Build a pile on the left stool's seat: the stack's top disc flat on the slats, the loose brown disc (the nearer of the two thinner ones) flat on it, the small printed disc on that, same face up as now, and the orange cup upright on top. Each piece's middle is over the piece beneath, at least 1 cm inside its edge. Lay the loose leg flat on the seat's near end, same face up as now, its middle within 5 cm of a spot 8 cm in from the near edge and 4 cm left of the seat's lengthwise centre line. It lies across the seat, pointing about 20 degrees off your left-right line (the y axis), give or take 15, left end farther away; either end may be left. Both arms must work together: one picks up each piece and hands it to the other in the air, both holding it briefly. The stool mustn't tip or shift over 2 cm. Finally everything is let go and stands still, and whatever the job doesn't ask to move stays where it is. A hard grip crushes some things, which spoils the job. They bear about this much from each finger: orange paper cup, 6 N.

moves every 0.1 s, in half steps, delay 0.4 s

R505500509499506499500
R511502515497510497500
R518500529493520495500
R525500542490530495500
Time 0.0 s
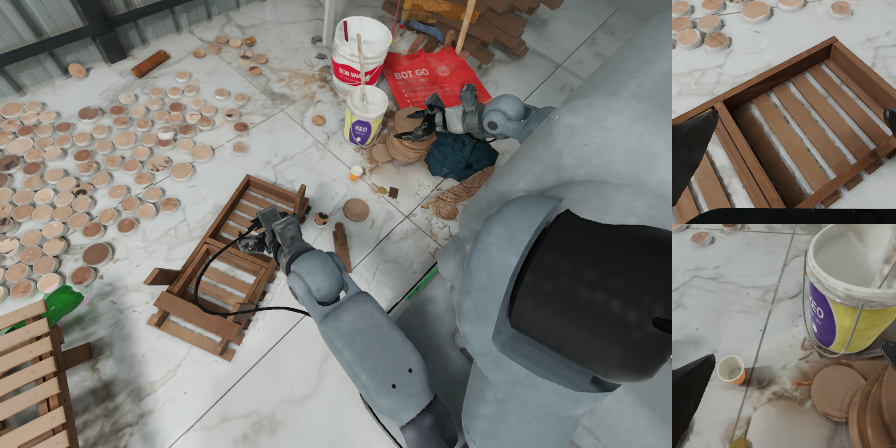C561 R568683436430562537547501588101e685613349 L471682343452559565581501559102e562626223

R526496549490534495500
R530498551489534494500e477520507
R530496554490534492500e478518517
R531498553491534490500
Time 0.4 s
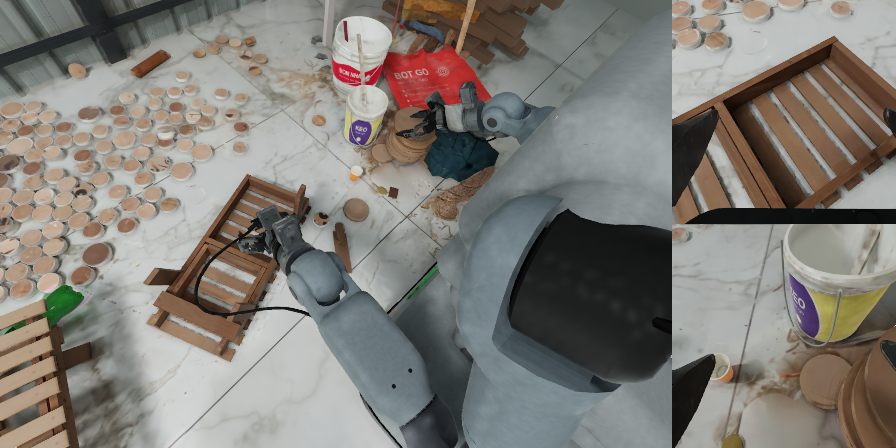C561 R572685441437566542557503582101e683615348 L471682343452559565581501559102e562626223

R526500549489536494500
R527500551490534492500
R534504550491532490500e503482578
R534504550489532491500e489490569
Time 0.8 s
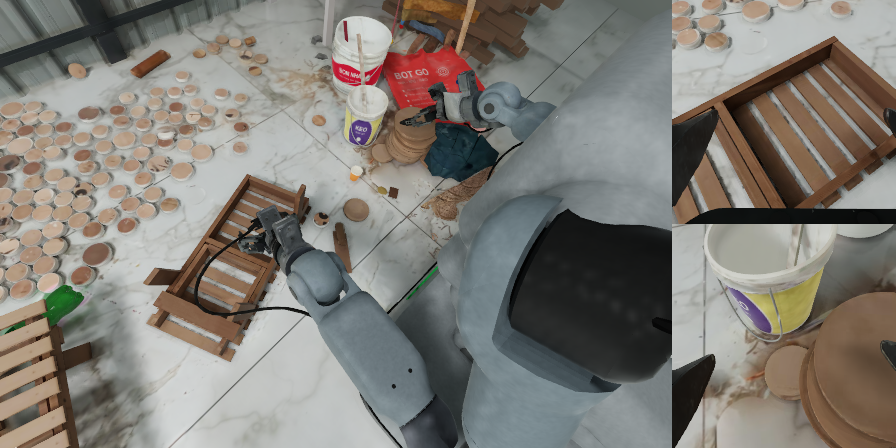C561 R579685451453573550577505564101e678619349 L471682343452559565581501559102e562626223

R531504550489532491500
R527504545490530492500
R518502532493520495500e481500539
R514504525496516496500e490494536
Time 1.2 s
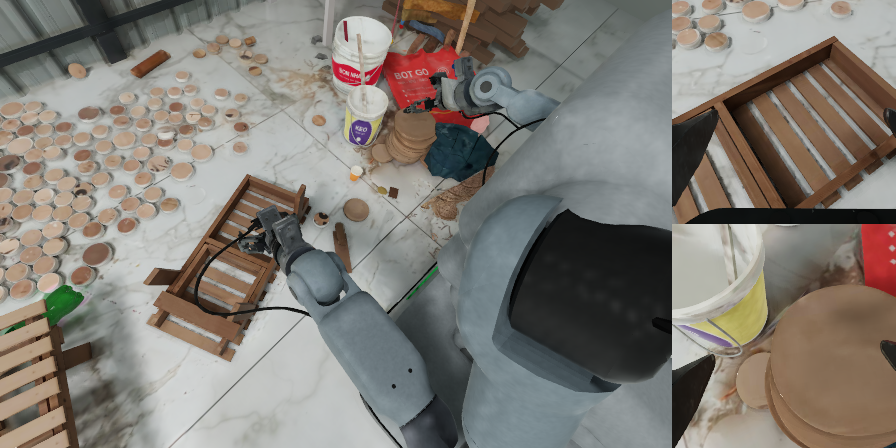C561 R586686462471579554591506541101e676619360 L471682343452559565581501559102e562626223

R517504525497516494500
R513504520494514497500
R511504515496510498500e501484534
R511502515497510497500e511472542
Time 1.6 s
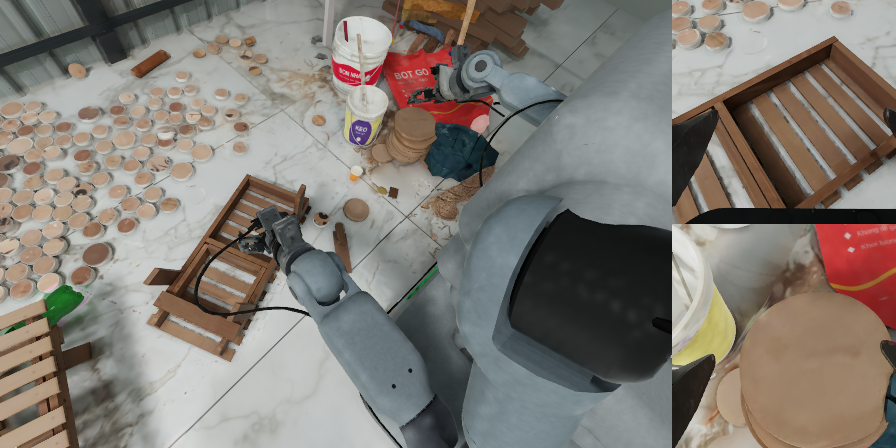C561 R591686469485584553597503523101e671620369 L471682343452559565581501559102e562626223

R511502512499506496500
R505502509499506499500
R509502510497508497500e505478533
R508502512496508498500e508470541
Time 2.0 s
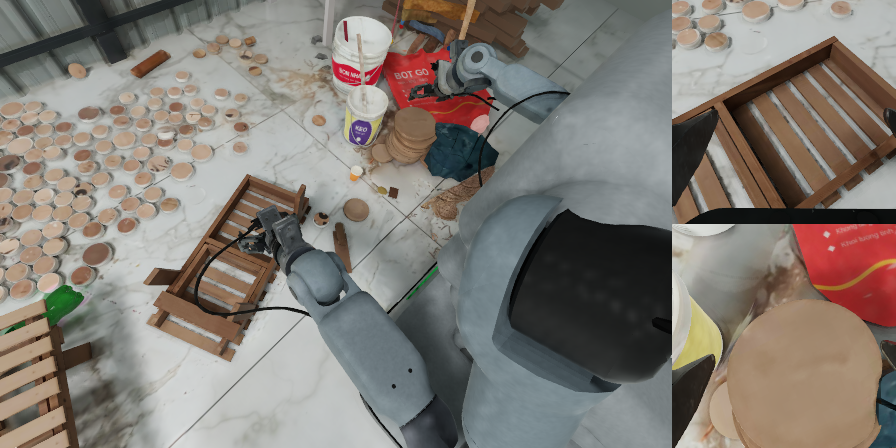C561 R594687473491585551599502513101e669619375 L471682343452559565581501559102e562626223

R509500510
R503502503
hold
hold
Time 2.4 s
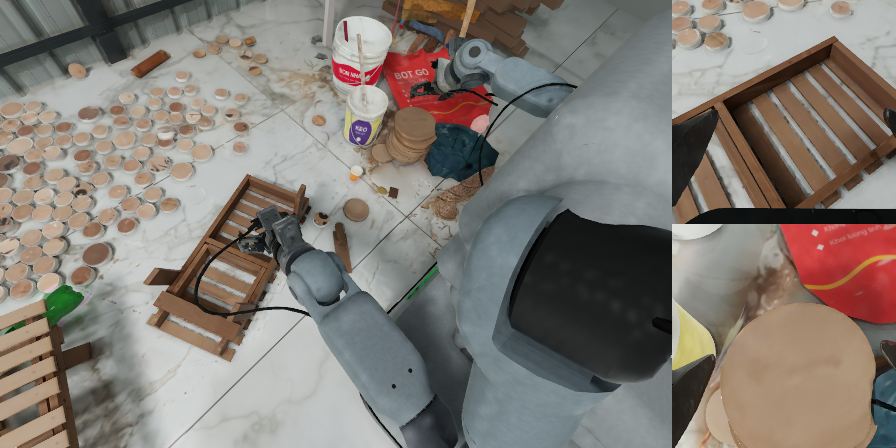C561 R595687475495587550600501508101e669616380 L471682343452559565581501559102e562626223

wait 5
R501508507500500500469
R501514516500500500469
R498526531500500500478e495478537
R495536542500500500494e489474548
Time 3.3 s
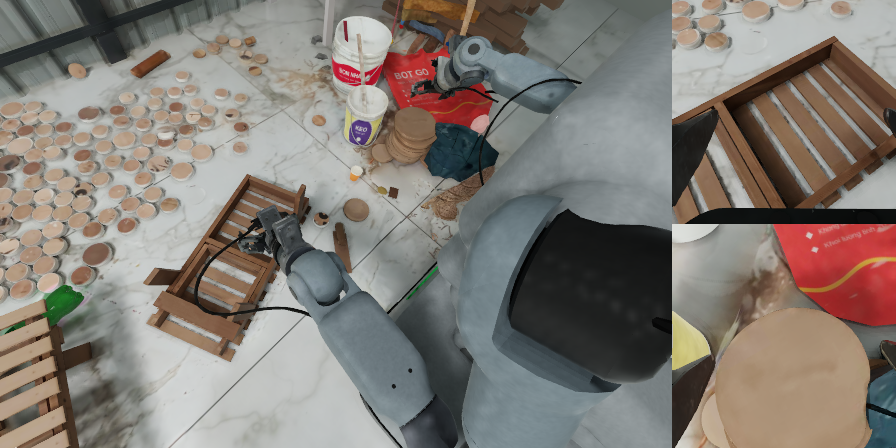C561 R596687476496587549600500507101e669613383 L471682343452559565581501559102e562626223

R503544551
R500550548
R504554540501502501500
R504556531e479494524
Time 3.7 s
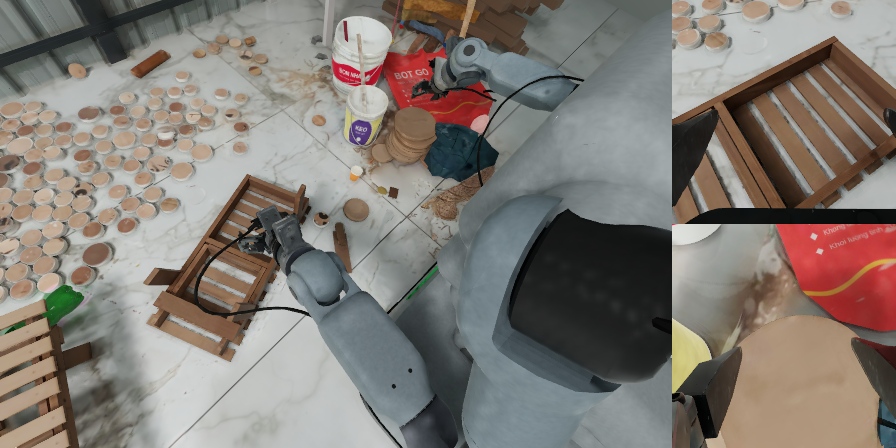C561 R595691482496587550600501507071e667612387 L471682343452559565581501559102e562626223

R506554519498502504500e488490522
R508544515
R507534505500502503500
R499528496500502506500
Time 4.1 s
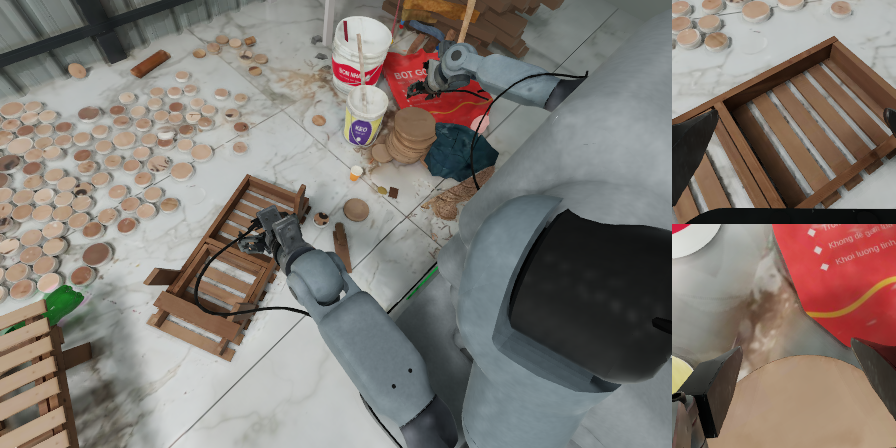C561 R594700490495586551600502507071e663612391 L471682343452559565581501559102e562626223

R499516484501500507500
R500510473
R493502463500500506500
R489498458501502507500
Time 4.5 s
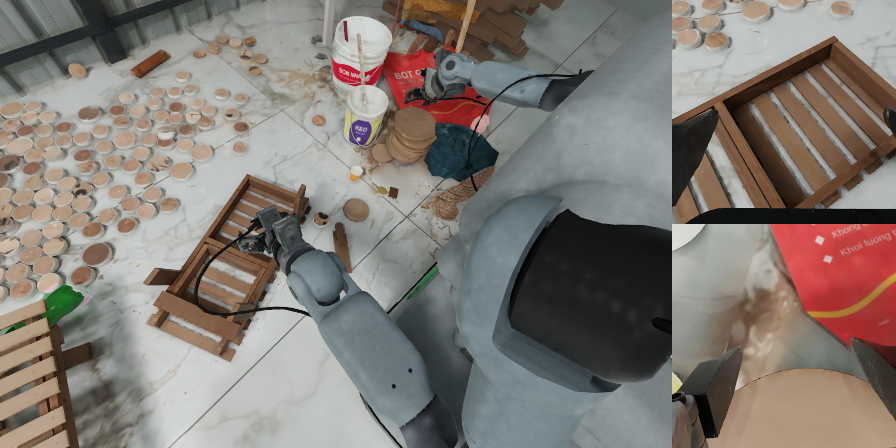C561 R595708492493586551600505506071e661612393 L471682343452559565581501559102e562626223

R494500454500500506500e526492484
R491500451500500506500e526492484
R492500453501500504500
R490502450500498506500
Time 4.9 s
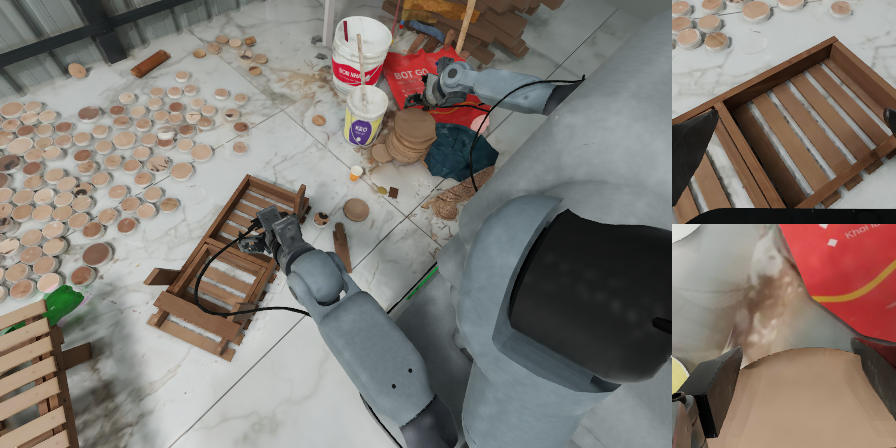C561 R594710487490585551600509505071e664612390 L471682343452559565581501559102e562626223

R490504447498498507500
R491504449498500507500
R492504456
R495502464498500504500
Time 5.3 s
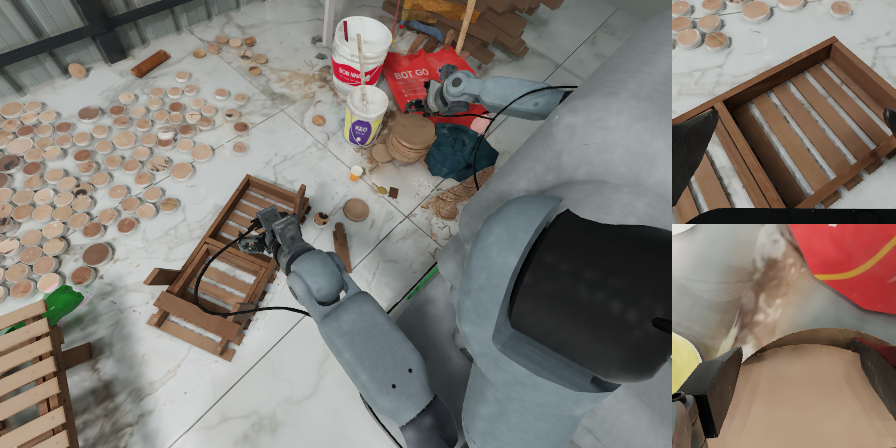C561 R594709479488584553599512504071e669611387 L471682343452559565581501559102e562626223

R498486477500500506500
R499472487498500507500
R505456488501500507500
R511446479502500509500
